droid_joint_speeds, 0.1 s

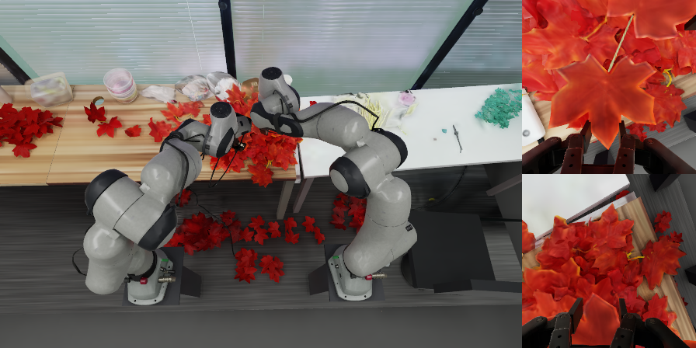R joints 29 23 3 -101 -1 125 147, 558 -81 198, 0 0 -100, -91 41 0, 48. L joints 77 -20 -113 -127 -24 140 4, 467 77 189, 15 -5 -99, -43 -90 -2, 37. Camera -175 -14 1323, 41 -3 -91, -2 -100 2

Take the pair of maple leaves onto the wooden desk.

[-0.01, 0.00, 0.01, 0.01, 0.00, 0.00, -0.01, 0.36, 0.00, 0.00, 0.00, 0.00, 0.00, 0.00, 0.00, 0.75]
